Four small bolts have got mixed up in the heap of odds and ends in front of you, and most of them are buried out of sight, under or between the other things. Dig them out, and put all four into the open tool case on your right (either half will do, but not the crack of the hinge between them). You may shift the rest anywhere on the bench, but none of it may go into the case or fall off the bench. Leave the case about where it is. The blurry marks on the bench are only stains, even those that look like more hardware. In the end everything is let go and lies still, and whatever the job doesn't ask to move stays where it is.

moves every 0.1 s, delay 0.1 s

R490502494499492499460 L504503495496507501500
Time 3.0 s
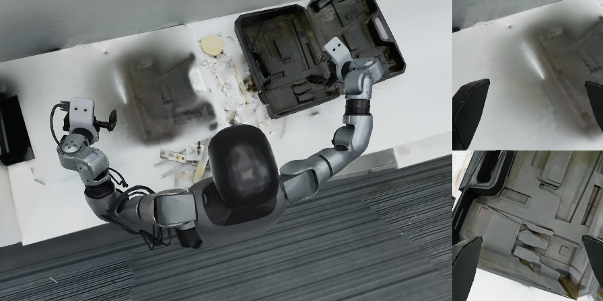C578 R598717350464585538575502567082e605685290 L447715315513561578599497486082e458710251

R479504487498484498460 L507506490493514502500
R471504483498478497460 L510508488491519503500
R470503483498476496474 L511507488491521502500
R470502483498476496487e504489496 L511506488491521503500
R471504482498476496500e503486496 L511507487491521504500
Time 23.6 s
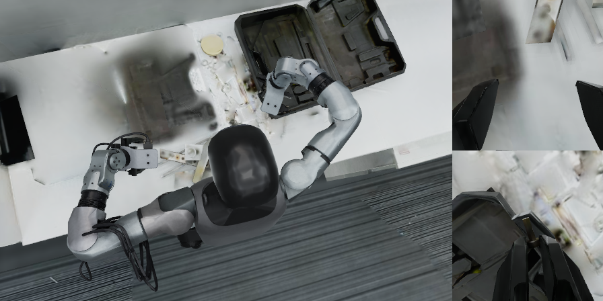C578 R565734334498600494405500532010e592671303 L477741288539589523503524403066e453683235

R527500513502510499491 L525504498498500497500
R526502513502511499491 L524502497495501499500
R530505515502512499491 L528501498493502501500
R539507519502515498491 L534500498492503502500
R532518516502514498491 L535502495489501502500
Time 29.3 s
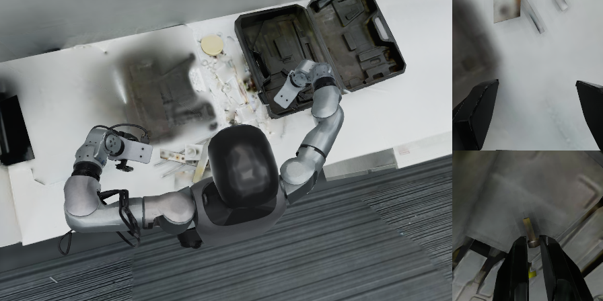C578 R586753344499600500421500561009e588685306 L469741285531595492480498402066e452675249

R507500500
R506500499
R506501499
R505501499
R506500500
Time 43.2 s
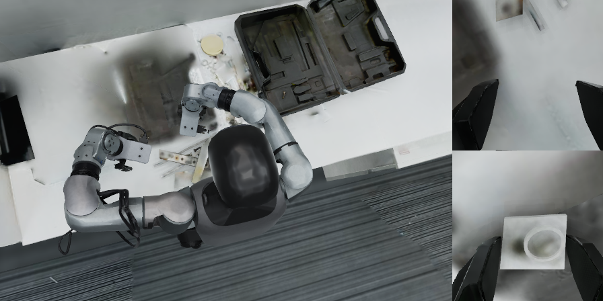C578 R507757321499600491401501517051e545690307 L468742285531595492480498402066e452675249

R502502500500500499512
R502502501
R503502501
R503501501
R503501500
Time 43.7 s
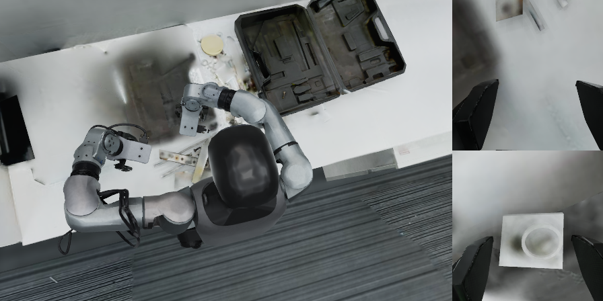C578 R507757321499600491402500517064e546690307 L468742285531595492480498402066e452675249

R502485500
R502468501
R502457488500502500500
R503456473499503500500
R506472459
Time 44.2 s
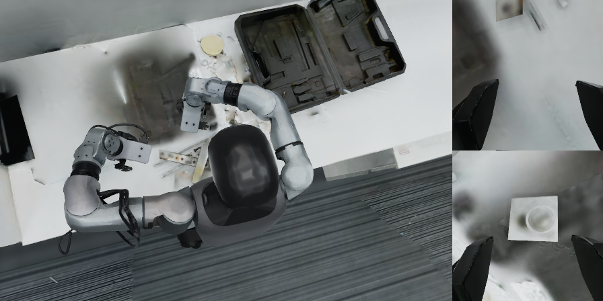C578 R508746321499600493402501519064e550683310 L468742285531595492480498402066e452675249

R507488454499502500500
R509498456499503500500
R508499458500503500500
R508499460500503500500
R508499463501503500500e497505500
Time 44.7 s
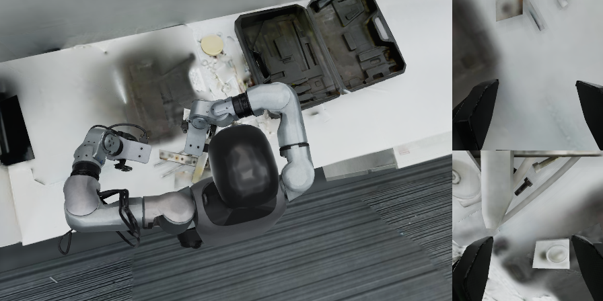C578 R512741303500600491403502522064e554676311 L468742285531595492480498402066e452675249

R506499474e498506500
R504499479
R502499483501502501500
R503500482
R503500485
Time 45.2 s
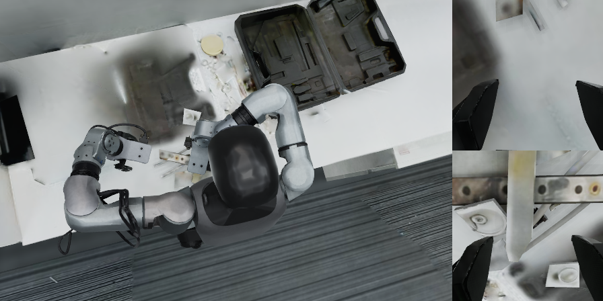C578 R515741291500600492403502525064e552677311 L468742285531595492480498402066e452675249

R503500487
R502501489
R502501490
R502501490
R502500490499501501500
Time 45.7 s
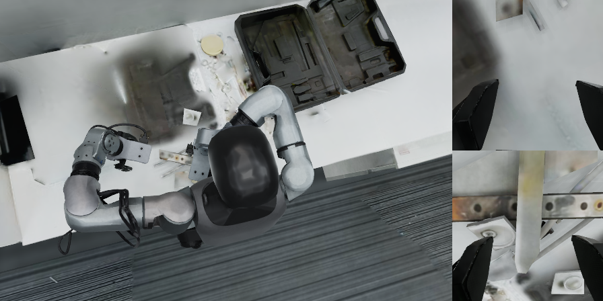C578 R516741287500600492403502526064e550678310 L468742285531595492480498402066e452675249

R502500491
R501500494
R500501497
R500501498
R500501498
